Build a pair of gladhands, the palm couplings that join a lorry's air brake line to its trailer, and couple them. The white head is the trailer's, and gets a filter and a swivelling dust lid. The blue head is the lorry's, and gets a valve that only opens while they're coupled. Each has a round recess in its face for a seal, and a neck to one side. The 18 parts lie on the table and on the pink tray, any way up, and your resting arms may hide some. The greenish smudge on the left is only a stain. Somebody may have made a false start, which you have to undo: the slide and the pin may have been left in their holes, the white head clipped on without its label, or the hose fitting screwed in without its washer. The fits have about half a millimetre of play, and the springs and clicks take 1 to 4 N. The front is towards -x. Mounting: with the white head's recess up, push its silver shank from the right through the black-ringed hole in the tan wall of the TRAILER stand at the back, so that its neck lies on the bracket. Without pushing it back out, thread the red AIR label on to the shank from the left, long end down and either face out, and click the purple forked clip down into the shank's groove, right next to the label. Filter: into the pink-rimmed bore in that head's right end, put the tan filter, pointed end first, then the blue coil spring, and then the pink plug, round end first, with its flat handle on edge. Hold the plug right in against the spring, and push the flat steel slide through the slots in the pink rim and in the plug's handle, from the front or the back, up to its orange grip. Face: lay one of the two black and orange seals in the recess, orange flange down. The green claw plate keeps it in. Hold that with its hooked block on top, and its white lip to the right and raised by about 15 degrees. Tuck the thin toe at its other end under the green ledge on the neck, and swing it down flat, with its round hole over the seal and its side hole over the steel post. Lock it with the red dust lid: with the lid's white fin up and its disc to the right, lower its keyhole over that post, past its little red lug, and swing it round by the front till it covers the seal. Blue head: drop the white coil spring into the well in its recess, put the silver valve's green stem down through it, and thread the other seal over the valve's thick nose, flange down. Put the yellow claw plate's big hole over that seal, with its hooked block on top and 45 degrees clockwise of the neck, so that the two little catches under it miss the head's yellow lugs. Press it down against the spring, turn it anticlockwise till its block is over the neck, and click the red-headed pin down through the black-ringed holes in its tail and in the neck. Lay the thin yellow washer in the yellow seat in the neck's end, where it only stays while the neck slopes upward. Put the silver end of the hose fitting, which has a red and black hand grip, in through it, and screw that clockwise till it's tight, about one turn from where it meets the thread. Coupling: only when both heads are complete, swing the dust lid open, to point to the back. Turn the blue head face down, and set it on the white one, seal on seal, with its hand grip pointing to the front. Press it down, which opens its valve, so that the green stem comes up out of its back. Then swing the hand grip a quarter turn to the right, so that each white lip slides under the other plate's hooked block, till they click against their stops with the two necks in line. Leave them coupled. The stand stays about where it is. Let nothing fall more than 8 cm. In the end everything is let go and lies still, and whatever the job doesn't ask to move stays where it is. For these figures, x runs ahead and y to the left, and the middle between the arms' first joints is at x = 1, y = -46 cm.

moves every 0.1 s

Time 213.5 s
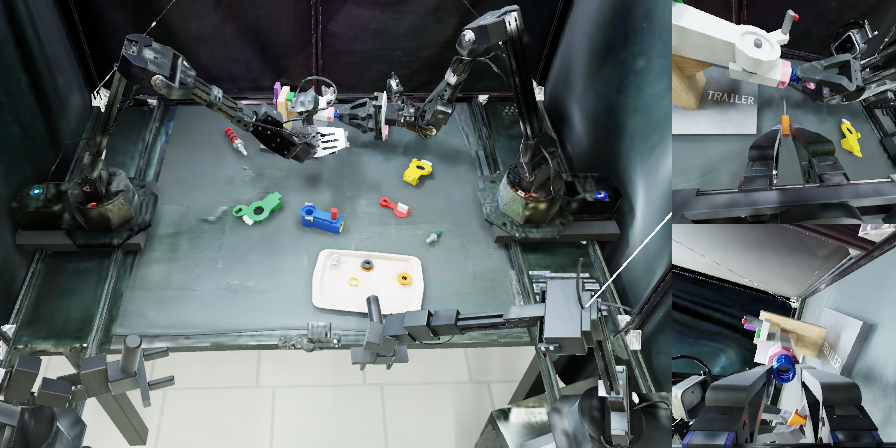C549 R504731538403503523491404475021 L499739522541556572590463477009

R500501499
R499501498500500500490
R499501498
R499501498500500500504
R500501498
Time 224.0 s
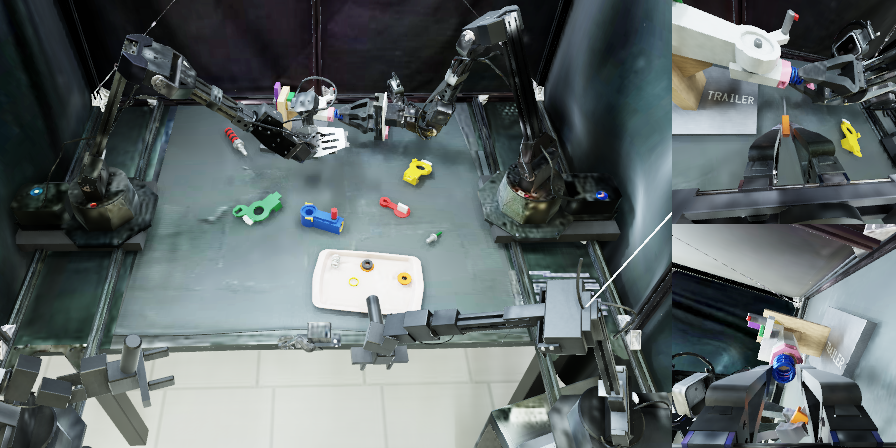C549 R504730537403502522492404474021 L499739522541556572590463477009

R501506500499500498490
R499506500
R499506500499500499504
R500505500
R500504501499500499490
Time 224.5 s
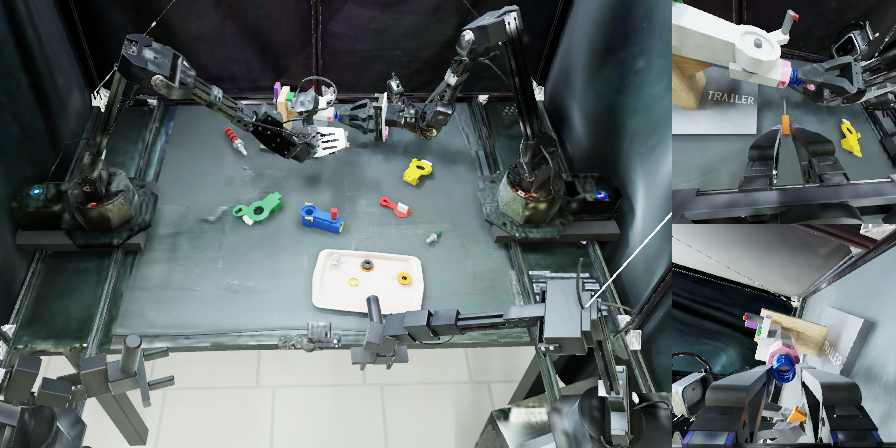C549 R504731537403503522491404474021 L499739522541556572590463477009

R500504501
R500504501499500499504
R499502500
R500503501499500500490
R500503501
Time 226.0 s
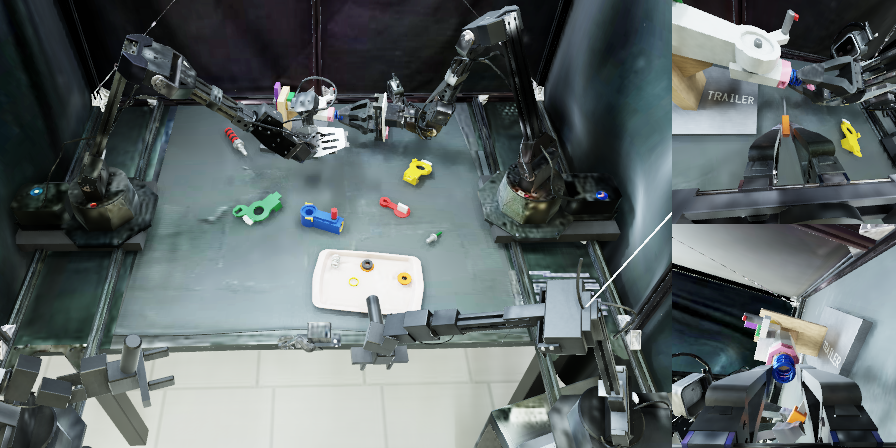C549 R504731538403503523491404474021 L499739522541556572590463477009

R499503500500499500490
R500503501
R500503501499500500504
R500504501
R500504501499500499490
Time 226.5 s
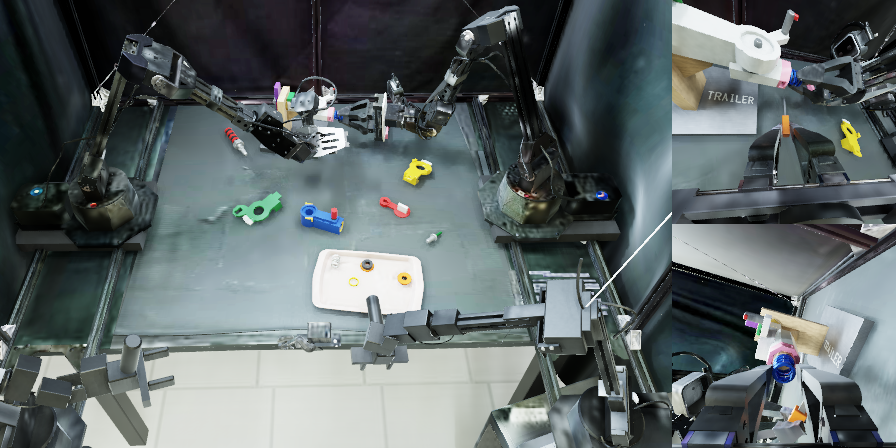C549 R504731537402503522491404474021 L499739522541556572590463477009

R500504500
R500504501499500499504
R500503501
R500503501499500500490
R500503501
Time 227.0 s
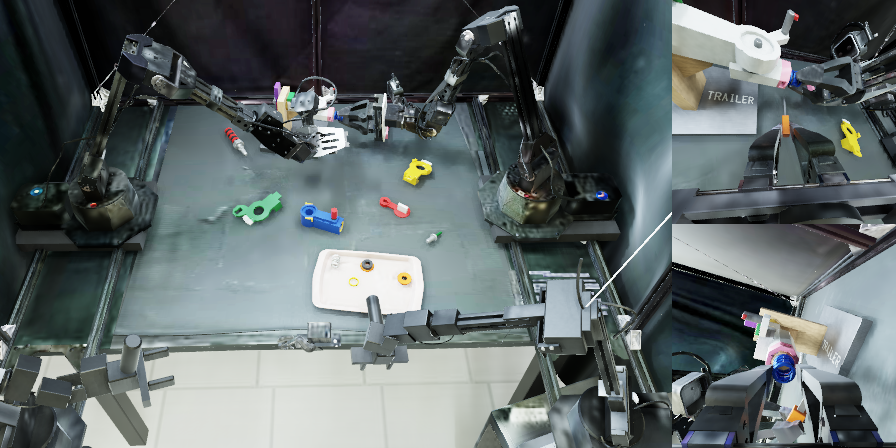C549 R504731537403503522491404474021 L499739522541556572590463477009

R500503501499500500504
R500503501
R500502501499500500490
R500502501
R500502501499500500504
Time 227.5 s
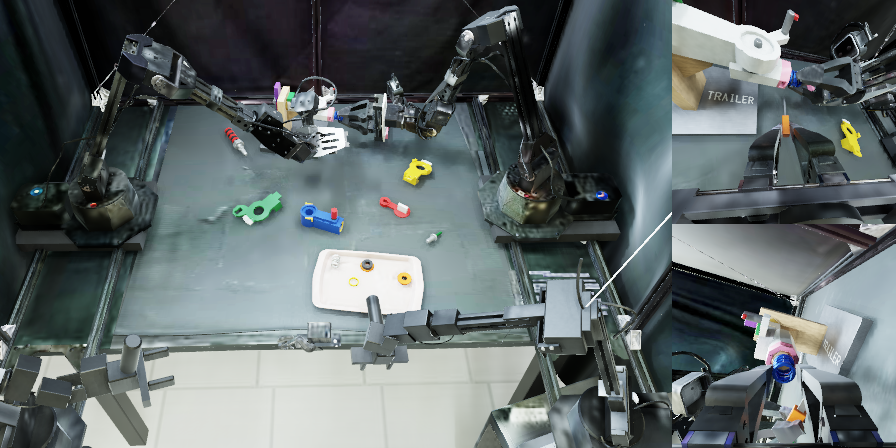C549 R504731537402503522491404474021 L499739522541556572590463477009

R499502501
R498502502500501500490
R497502501
R496502501500500500504
R496503500
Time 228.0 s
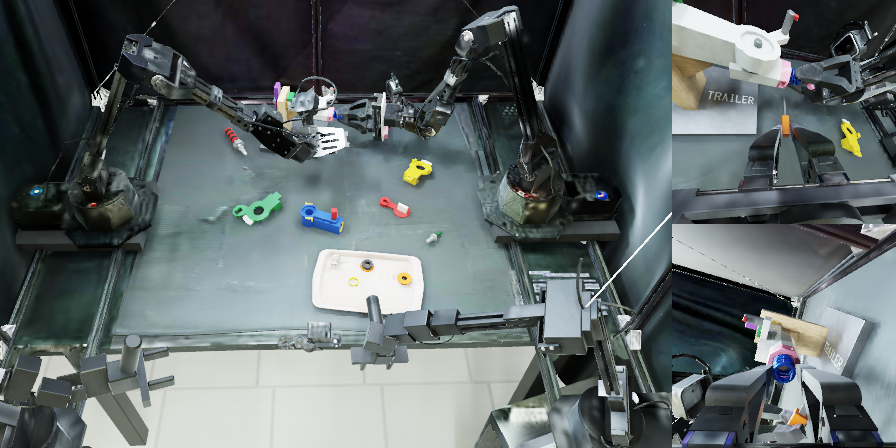C549 R503731538403503522491404474021 L499739522541556572590463478009

R496503501500500499490
R496503501
R496503500499500499504
R497502501
R498502501499500500490
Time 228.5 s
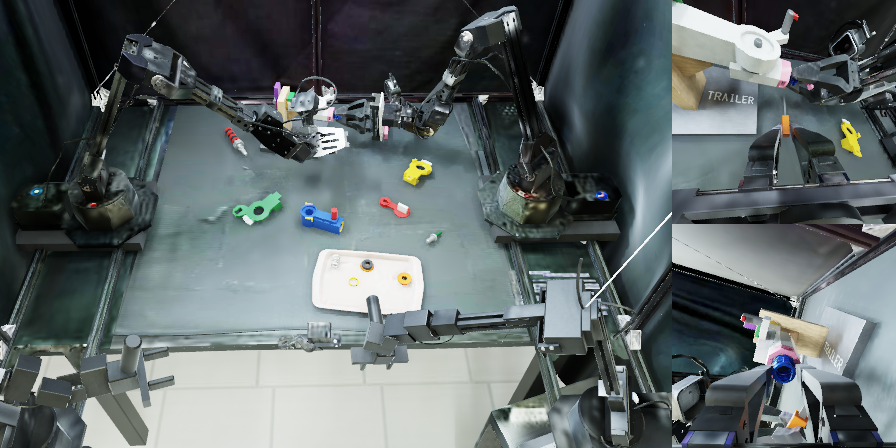C549 R503731538403503522491404474021 L499739522541556572590463478009

R498502501
R499502501500500500504
R499502501
R499502500500500500490
R499502500
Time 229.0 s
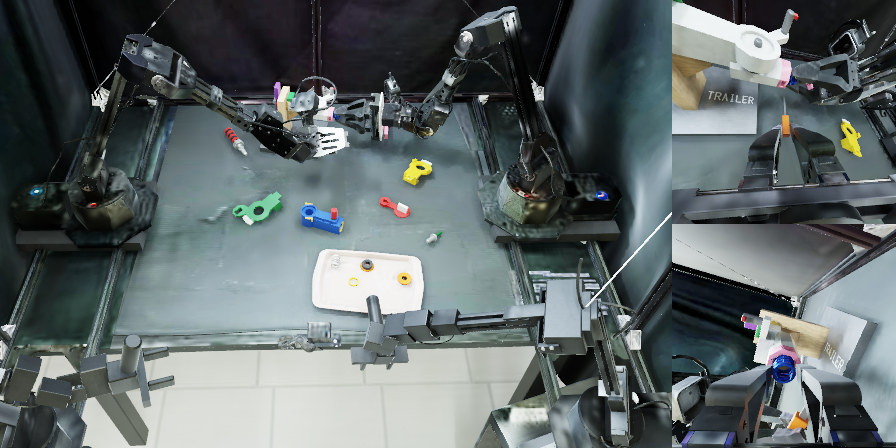C549 R502731538403503522491404474021 L499739522541556572590463478009

R499502500500500500504
R499503500
R499503500499500499490
R500502501
R500502500500500499504
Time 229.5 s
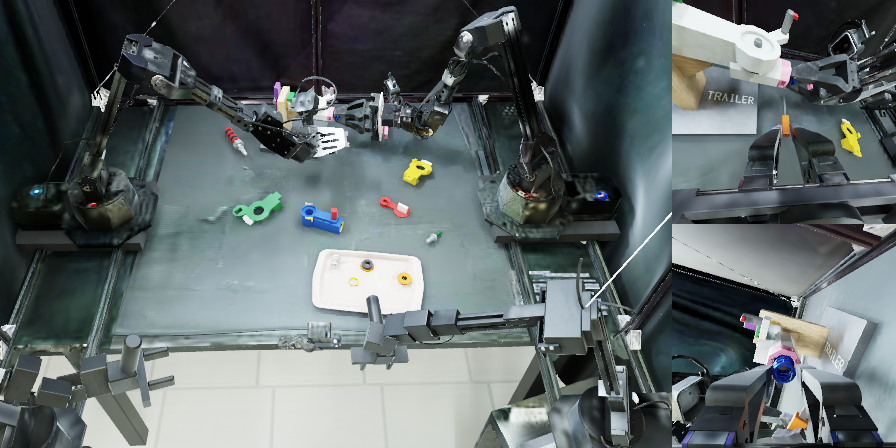C549 R502731538403503522491404474021 L499739522541556572590463478009

R500502500
R500502500500500499490
hold
R500502500500500499504
hold
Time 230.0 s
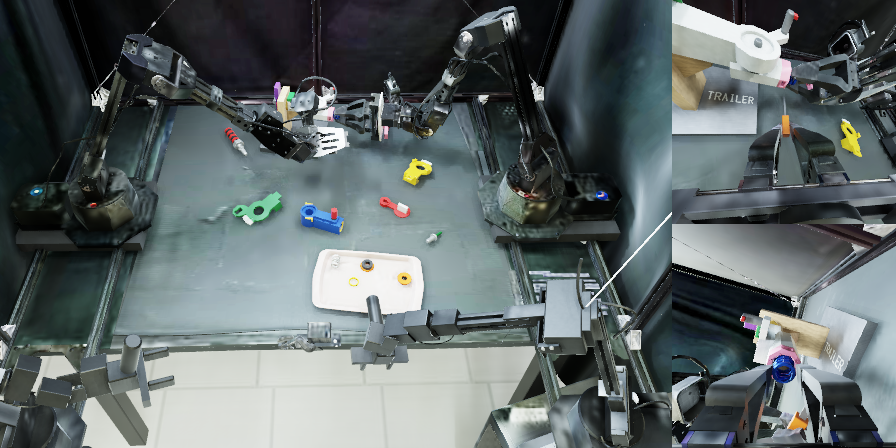C549 R502731538403503522491404474021 L499739522541556572590463478009

R498502501500500499490
R496502501
R495501501500500500504
R495502502
R495501502499500500490
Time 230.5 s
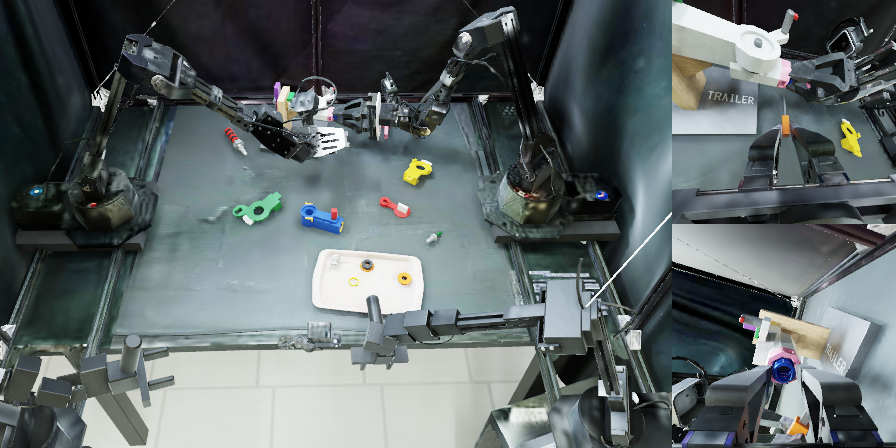C549 R500731538402503522491404474021 L499739522541556572590463478009

R495501502
R496501501499500500504
R497501501
R497501501500500500490
R497501501
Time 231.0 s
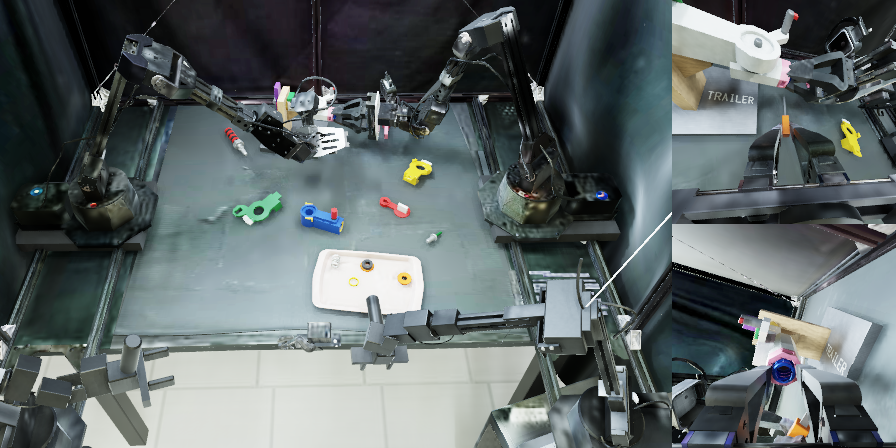C549 R500731538402503522491404474021 L499739522541556572590463478009

R497501501499500500504
R497501501
R497501501500500500490
R497501501
R497501501500500500504
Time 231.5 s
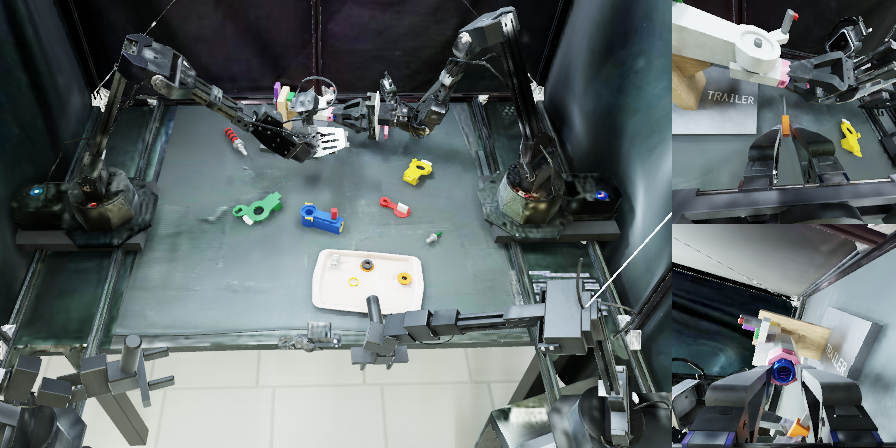C549 R500731538402503522491404474021 L499739522541556572590463478009

R497501501
R497501501500500500490
R497501501
R497501501500500500504
R497501501
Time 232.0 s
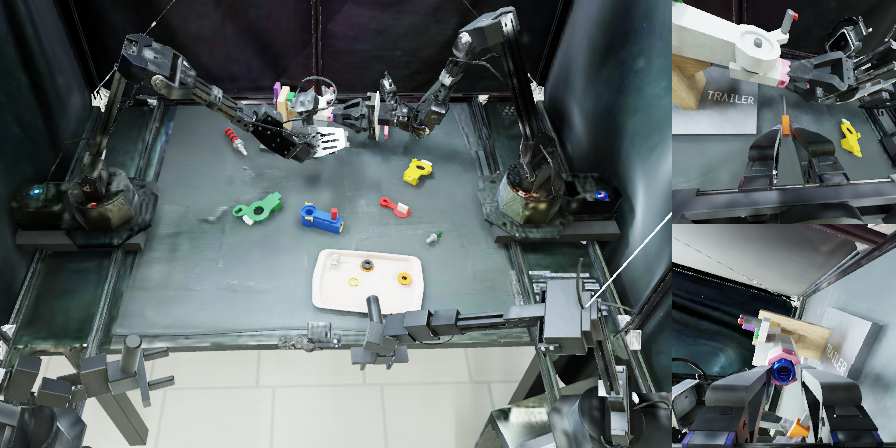C549 R500731538402503522491404474021 L499739522541556572590463478009

R497501501500500500490
R497501501
R497501501500500500504
R497501501
R497501501500500500490
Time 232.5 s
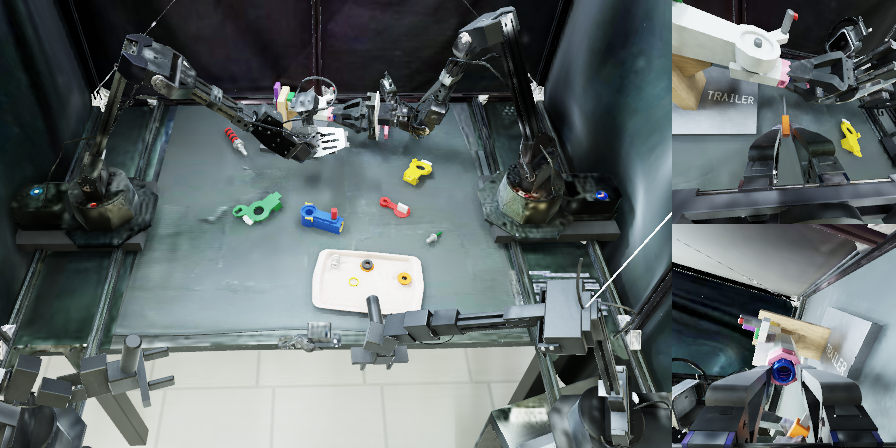C549 R500731538402503522491404474021 L499739522541556572590463478009

R496501501
R495501501500500500504
R496501501
R496500501500500500490
R497500501
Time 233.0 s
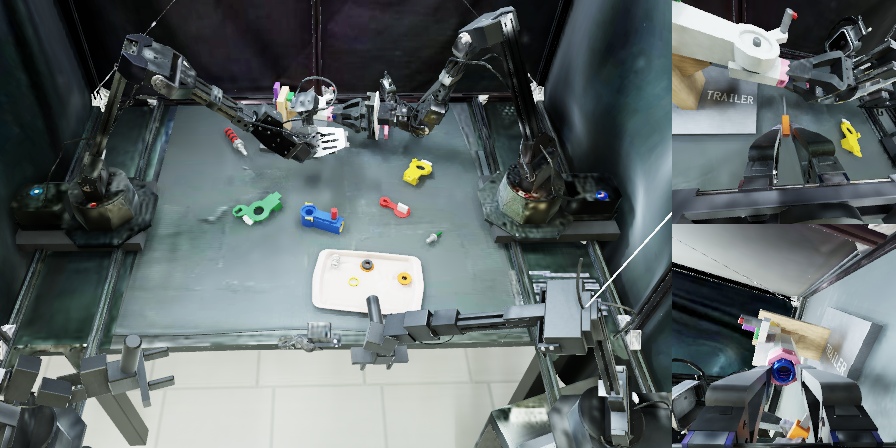C549 R500731539402503522491404474021 L499739522541556572590463478009

R497500501499500500504
R497501501
R497501501499500500490
R496501500
R496501500500500500504
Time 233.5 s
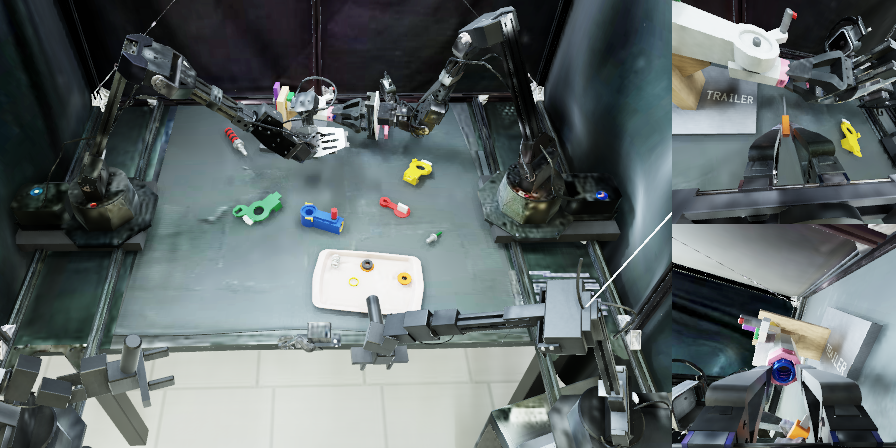C549 R500731539402503522491404474021 L499739522541556572590463478009

R497502500
R497501501500500500490
R497501501
R497501500500500500504
R497501500
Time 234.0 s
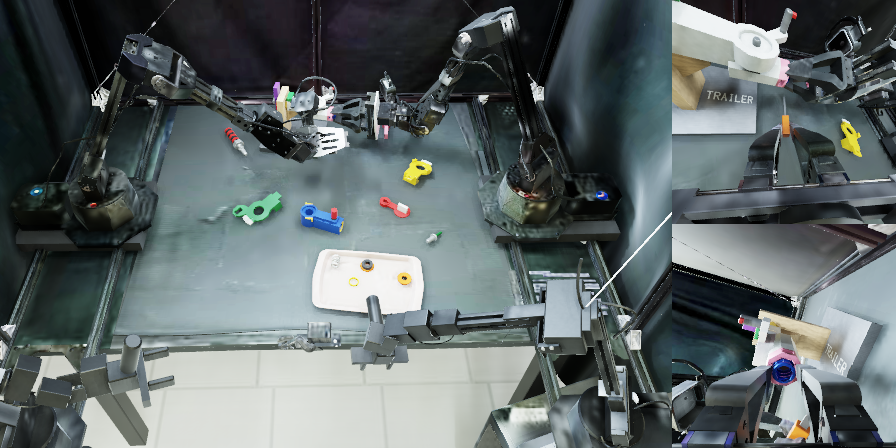C549 R500731539402503522491404474021 L499739522541556572590463478009

R497501501500500500490
R497501501
R497501501500500500504
R497501501
R498500500500500500490
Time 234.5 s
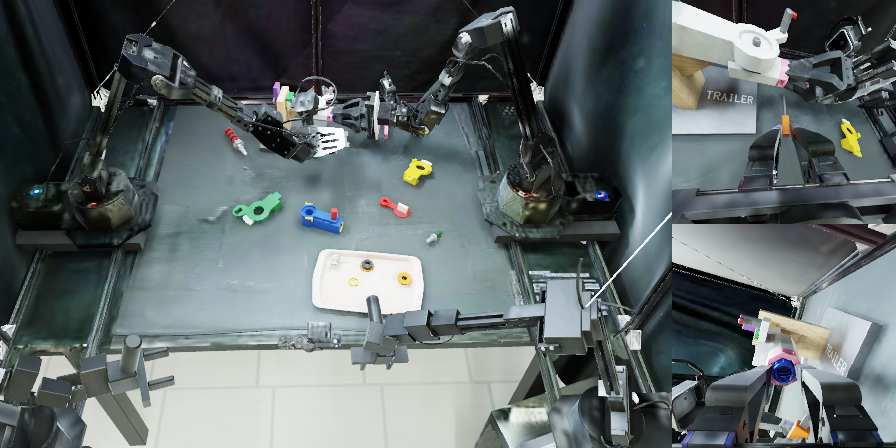C549 R500731539402503522491404474021 L499739522541556572590463478009

R499500500
R499500500500500500514
R498501500500500500511
R498501499500500500507
R498499499
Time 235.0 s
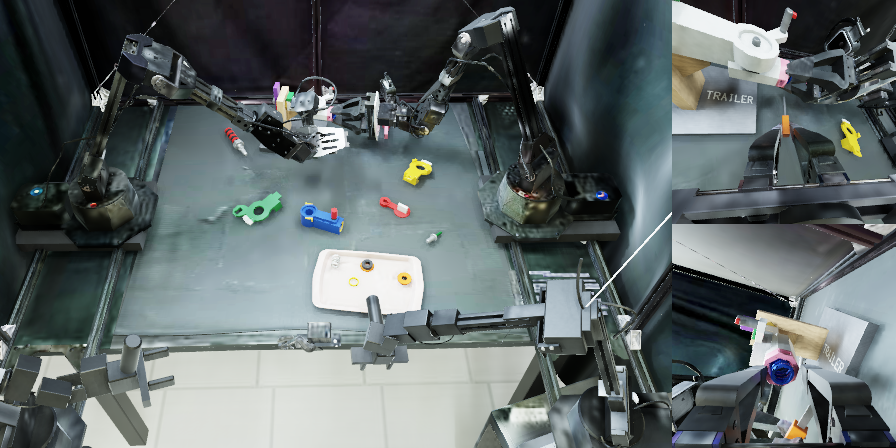C549 R500731539403504522490404475030 L499739522541556572590463478009

R498499499
R498499499
R498499499
R498498499
R498499499
R498499499
R498499499
R498499499
R498499499
R498499499
R498499499
hold
R498499500
hold
R498498499
R498499499
R498499499
R502499499
R504499499
R504499499
R507500499
R510501499
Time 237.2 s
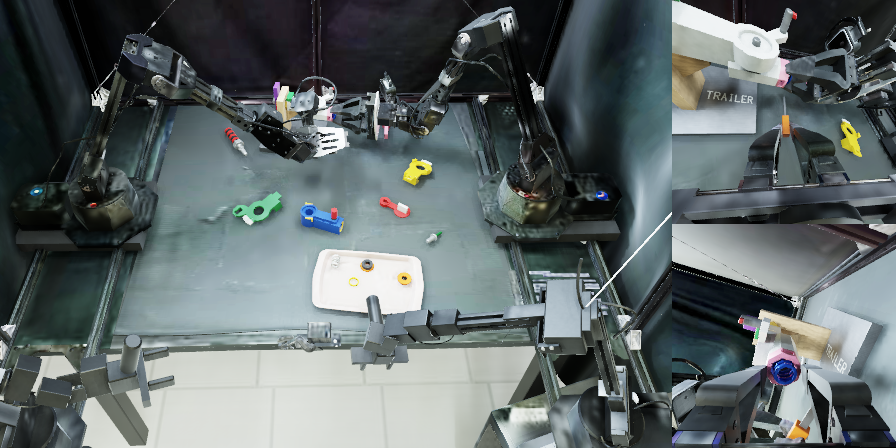C549 R500731538402503522492404474030 L499739522541556572590463478009

R510501499
R509501501
R508502503
R507501502
R507501501
R507501502
R506501502
R507501502
R507501502
R507501502
R506500502
R506500502
R507501502
R507502502
R506500502
R506500502
R507501502
R507501502
R507501502
R507501502
R507501502
R507501502
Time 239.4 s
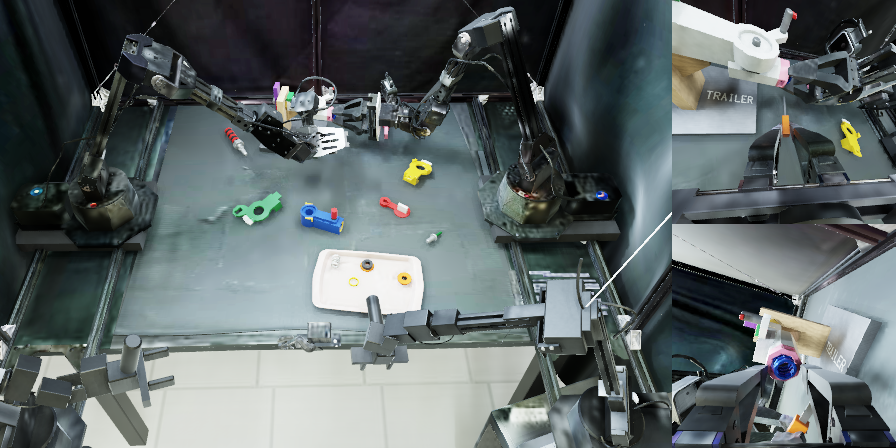C549 R501731538402503521492404474030 L499739522541556572590463478009

R507501502
R505500502
R503498501
R501497500
R500498500
R500498500
R500498500
R500498500
R500498500
R500498500
R500498500
R500498500
R500498500
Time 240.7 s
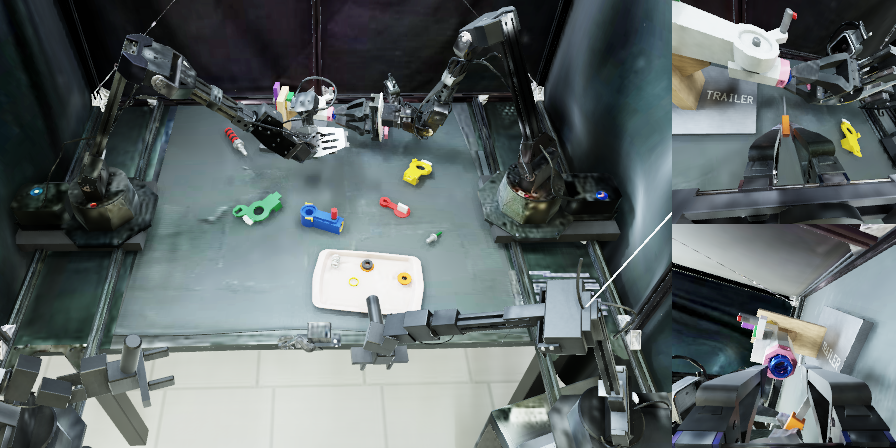C549 R502732538403504522491404474030 L499739522541556572590463478009

hold
hold
hold
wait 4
R500500500500500500484
R500500500500500500484
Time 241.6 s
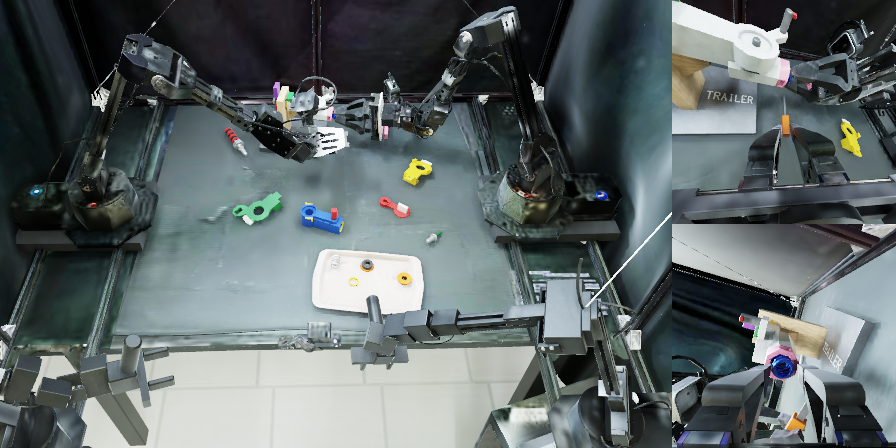C549 R502731538402503522491404474024 L499739522541556572590463478009

R500500500500500500490
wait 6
R498500500
R497500500
R495500500
R493499501
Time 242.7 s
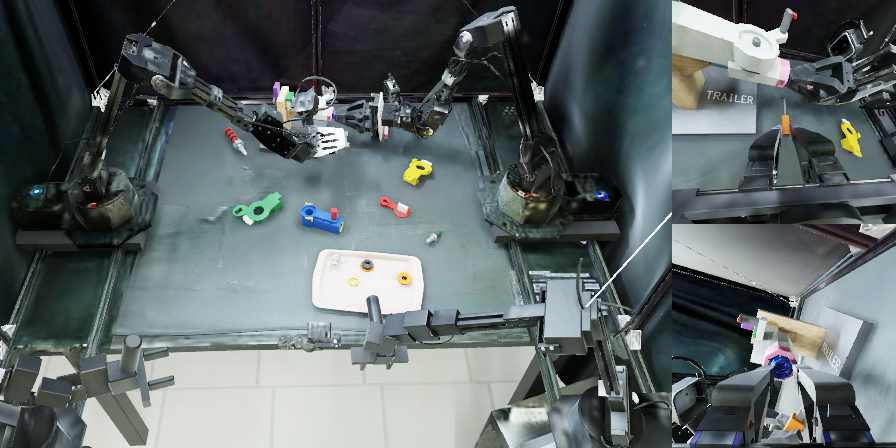C549 R502732539403504522490404474015 L499739522541556572590463478009

R492499501
R491499500
R493499500
R495500500
R496501500
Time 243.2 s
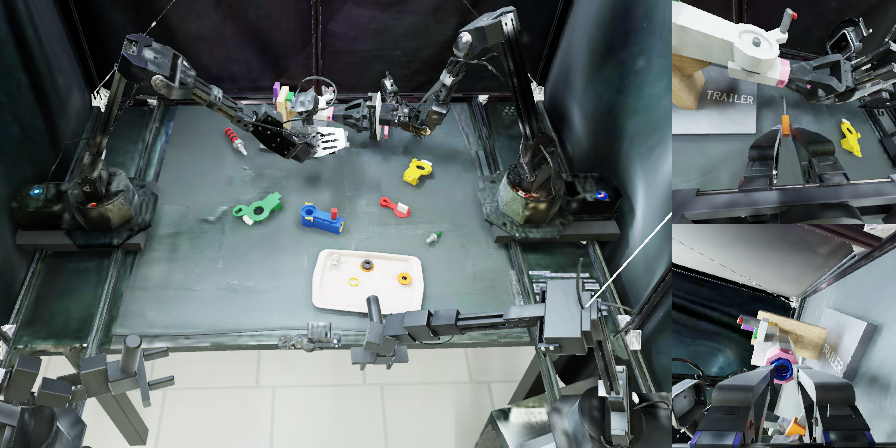C549 R501731539403504522490404474015 L499739522541556572590463478009

R496500500
R496500500
R496500500
R496500500
R496500500
R497501500
R498503499
R499503499
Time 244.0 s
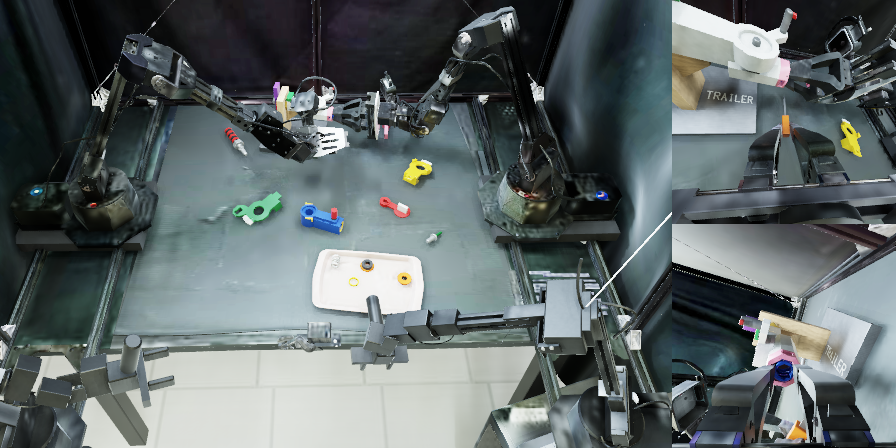C549 R500731539403503522491404474015 L499739522541556572590463478009

R500502500
hold
hold
hold
hold
hold
R500502499
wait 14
R505500499
R510499498
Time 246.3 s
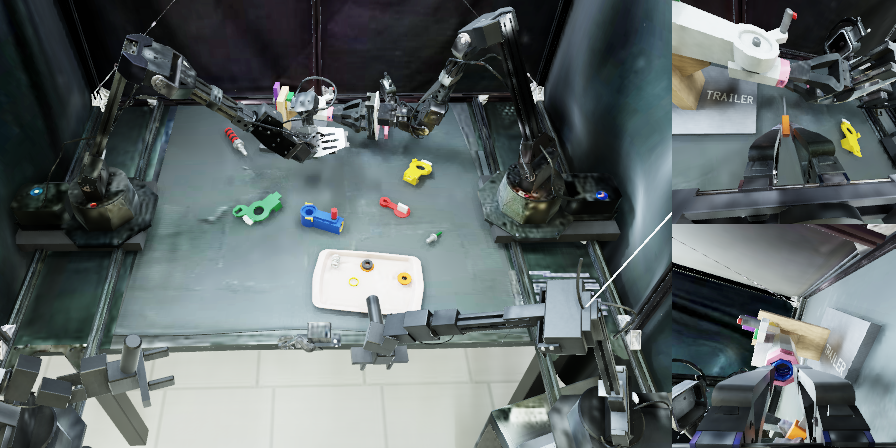C549 R500731538402503522491404474015 L499739522541556572590463478009

R516501498
R519500499
R521497499501501499500
R522494498501501498500
R521491498504503491513
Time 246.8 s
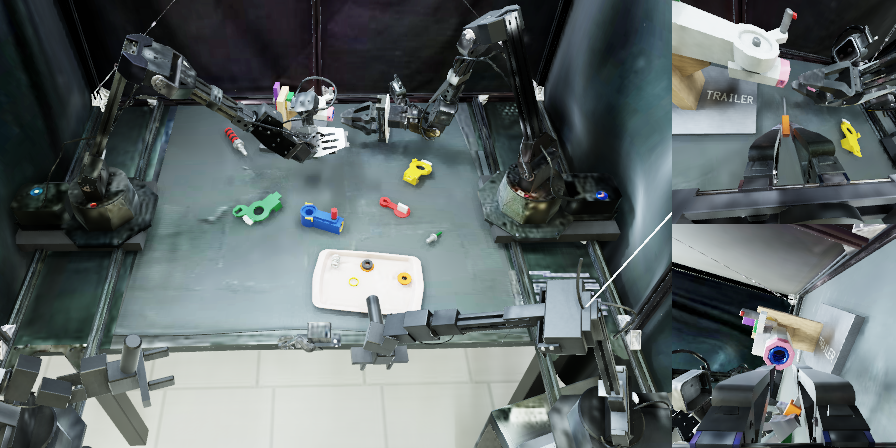C549 R507732537403506522488404474017 L499739522541556572590463478009

R520489499506505484514
R515492501507506479508
R511497503506506478500
R510502504504506477500
R511504505502507477500
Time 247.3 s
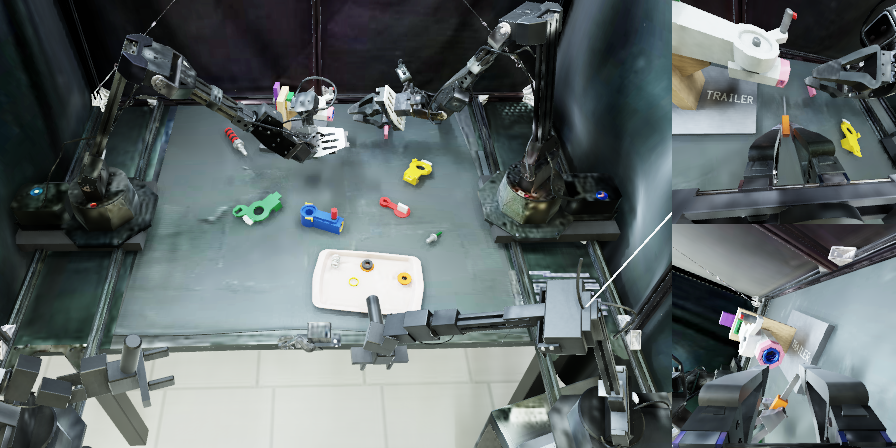C549 R513730538411534531457415470027 L499739522541556572590463478009

R514505507501508477500
R515504509501509478500
R514504510501508479500
R515504510500508479500
R516505510498509479500
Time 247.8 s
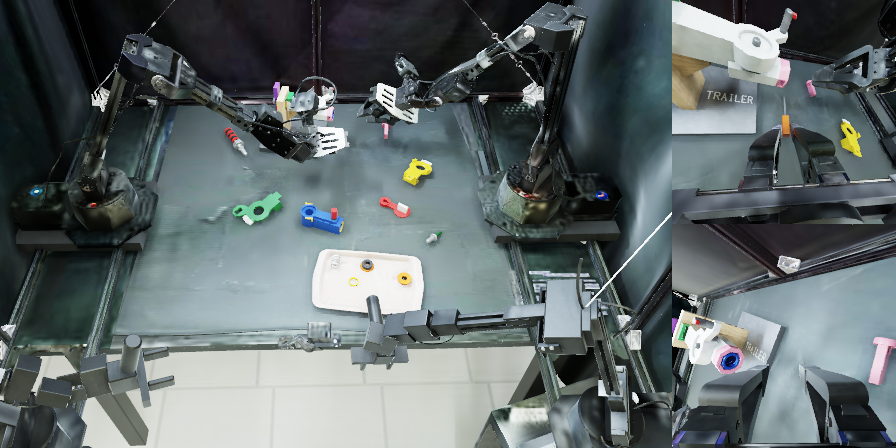C549 R520735541432562541427435478027 L499739522541556572590463478009

R515504509498509479500
R515504508497509479500
R515504506495509480500
R515503505496508479500
R515504504496507479500
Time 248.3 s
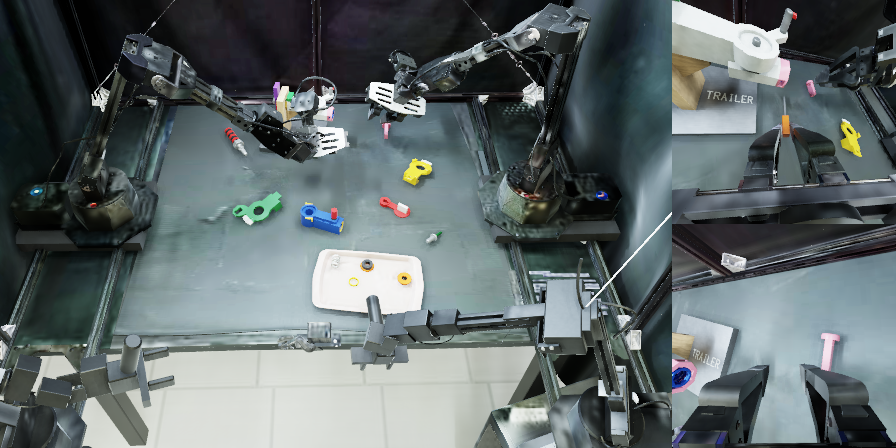C549 R527738543458581542410458492027 L499739522541556572590463478009

R514505502494508479500
R514506500493508479500
R513507498492507479500
R511507497492507479500
R507510499494505485500
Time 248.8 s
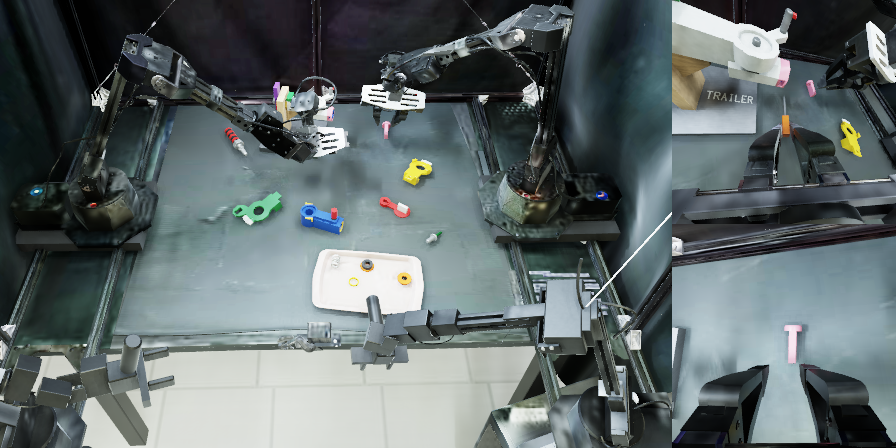C549 R533741543493594534401490506027 L499739522541556572590463478009

R504511501497503491500
R501509504499501495500
R500507504499501496500
R501506504499501497500
R501507504
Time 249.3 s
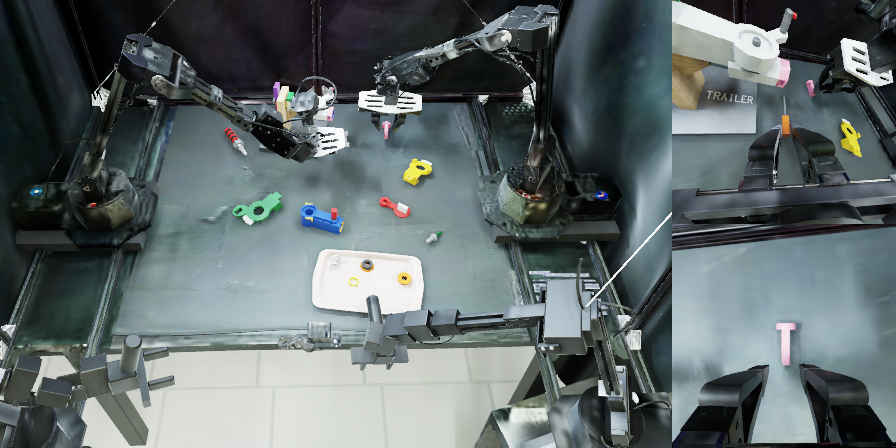C549 R534746543500595531400498508027 L499739522541556572590463478009

R501508504499501498500
R500504504
R500501504
R501499504
R501498504
R501498504
R502499504
R502499504
R501499503
R501499503
R501499503
R501499503
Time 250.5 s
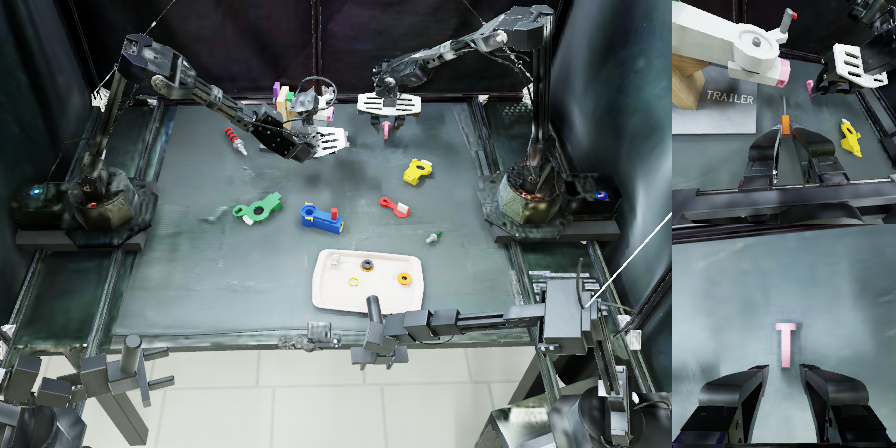C549 R534747543502596530400499508027 L499739522541556572590463478009

R501499503
R501499503
R501499503
R500499503
R501499503
R501500502
R501500502
R501500503
R501504504
R501508505
R501507505
R502506506501502499500
R502507506
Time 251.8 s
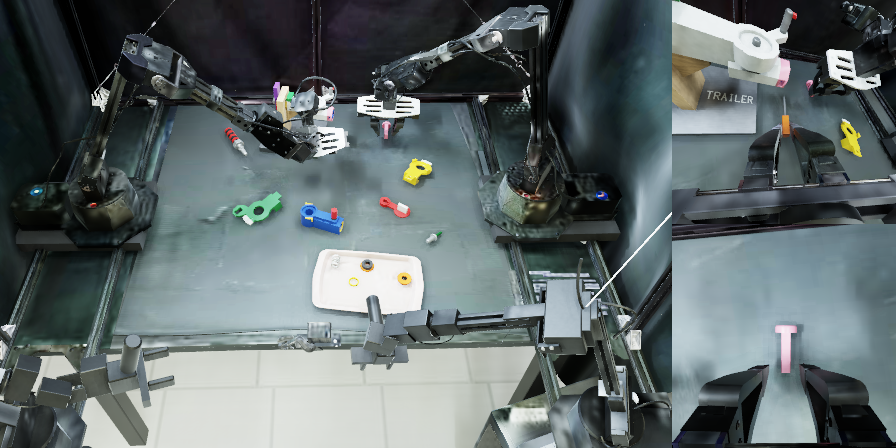C549 R534750544502595530400500508027 L499739522541556572590463478009

R501507506
R501507506
R501507506
R501507506
R502505505
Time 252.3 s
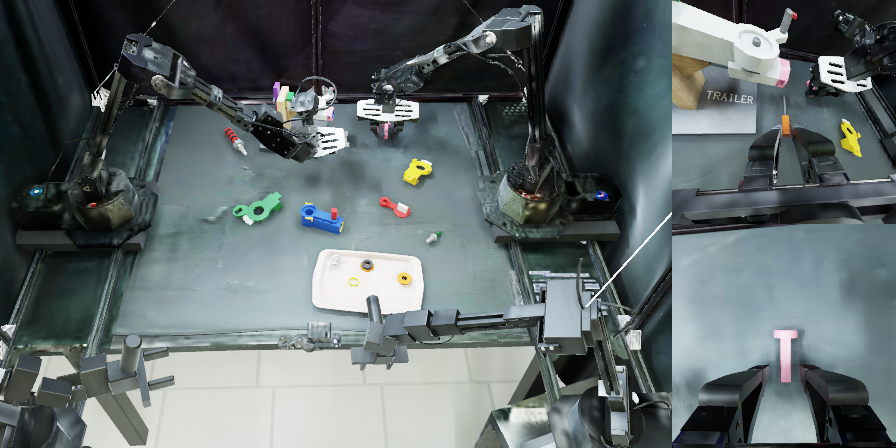C549 R534754545503595530400501508027 L499739522541556572590463478009

R501502504
R502500503
R501500503
R501499503
R502500503
R502500503
R501499503
R501499502
R501499503
R501499503
R501499502
R501500502
R501500502
R501499503
R501499502
R501500502
R501500502
R501499503
R501499502501501501473
R501499502501501501473
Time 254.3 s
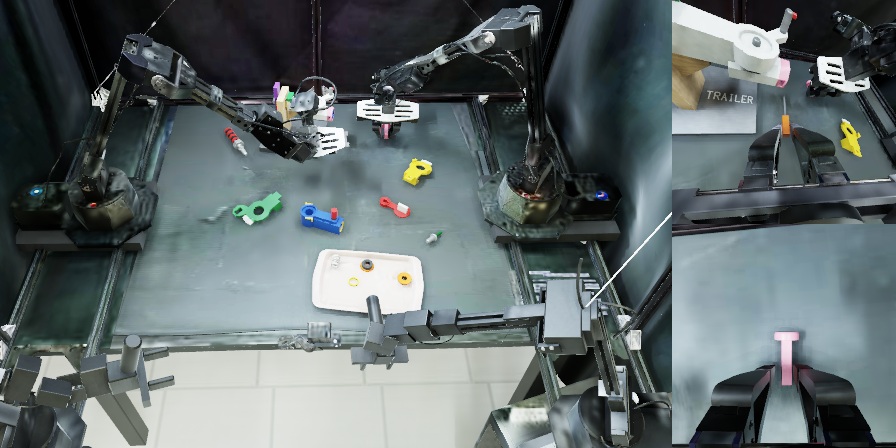C549 R534754545502595530400500508012 L499739522541556572590463478009

R502499502500501500485
R503500501500501499492
R502500502500501500492
R503500502500501500493
R502500502
R503500502
R502499502
R502500501
R503500502
R503500502
R503500502
R503500502
R502500501
R502500501
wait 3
R501493500
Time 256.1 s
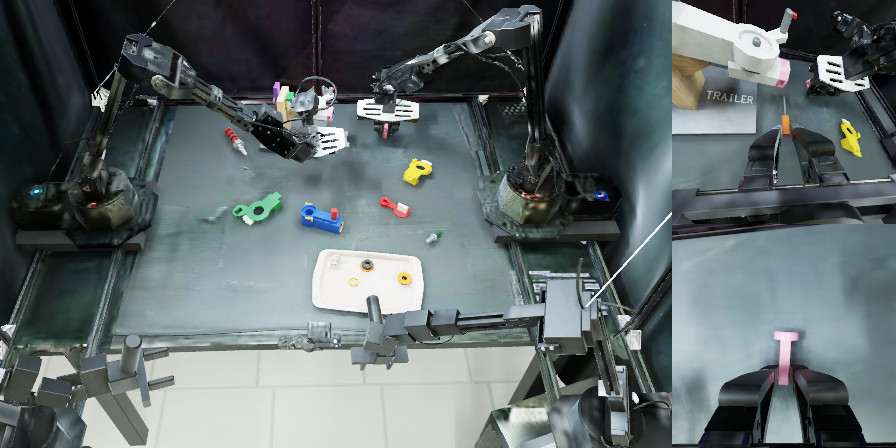C549 R534754546502595530400499509008 L499739522541556572590463478009

R501485500
R497475498500492500493
R492467498501484501493
R488471497501480501493
R486479496501479501493
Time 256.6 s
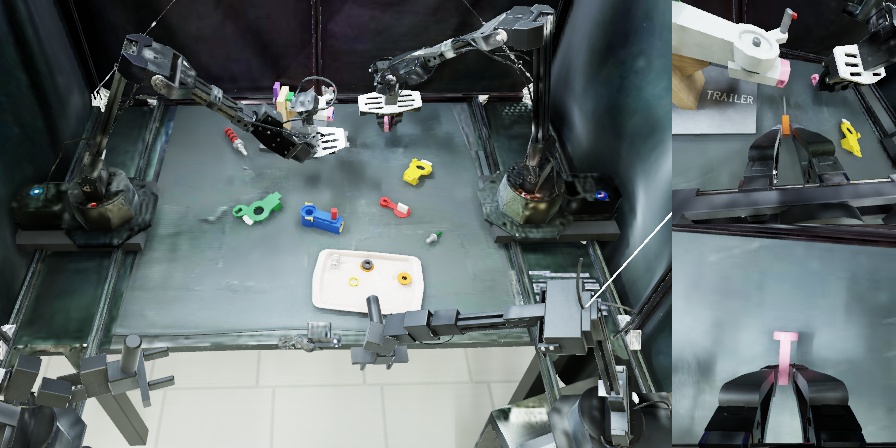C549 R534747545500596529400502492008 L499739522541556572590463478009

R485484494500478502493
R484484494500477502493
R484484494500478503493
R484485494501478503493
R484485494501478503493
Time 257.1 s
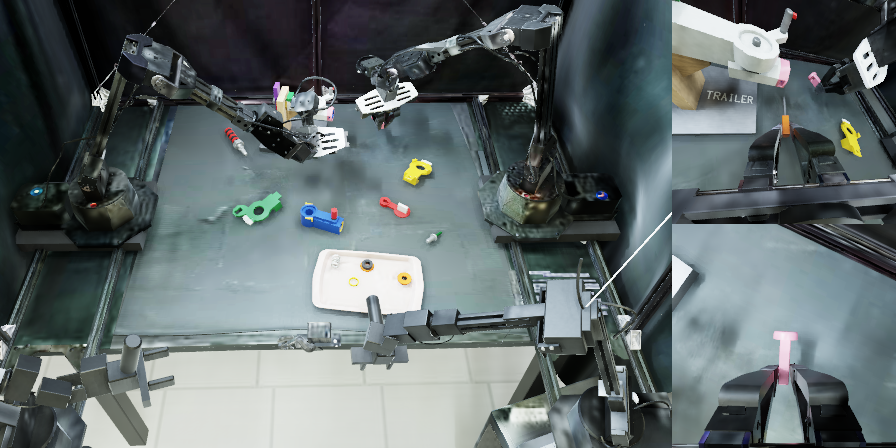C549 R530743542490596526411503455008 L499739522541556572590463478009

R485485493500478502493
R485485493500478502493
R485484494500478502493
R484484494500478502493
R484484494500479503493
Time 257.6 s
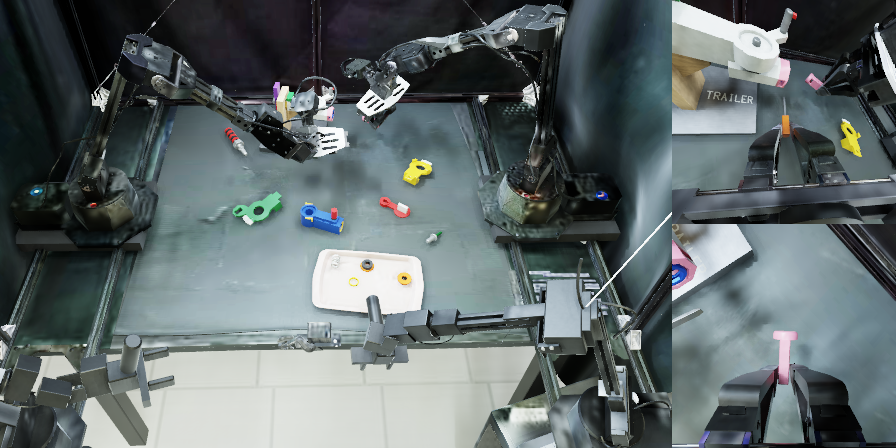C549 R526740539483597520433503426008 L499739522541556572590463478009

R485484494500479503493
R485483495500479503493
R486483495500479502493
R486483496500479502493
R484484496500480502493
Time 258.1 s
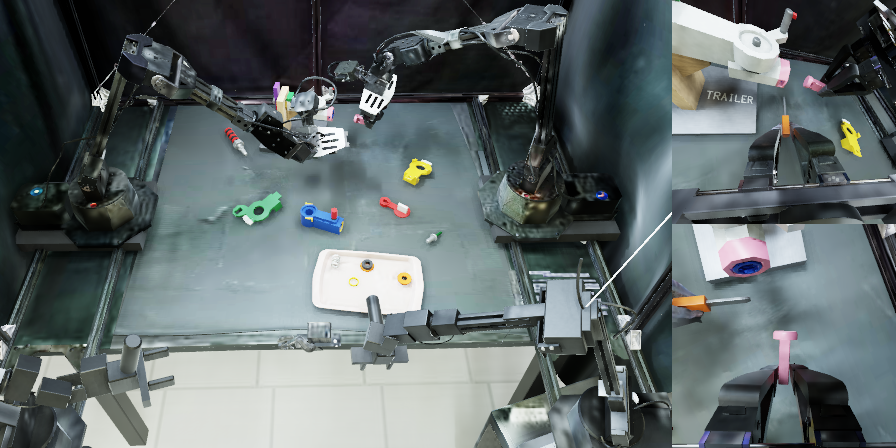C549 R522736536478597511464503407008 L499739522541556572590463478009

R483485497500483503493
R484488498500487502493
R486493499499492501493
R486496499499496501493
R485497499
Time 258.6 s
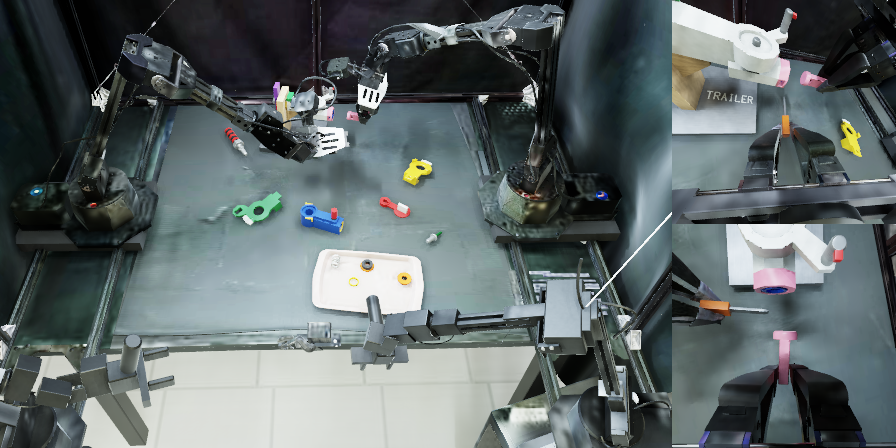C549 R517733537476597508478502402008 L499739522541556572590463478009

R485497499500498502493
R485497498500497502493
R488497498
R491497498
R493497497
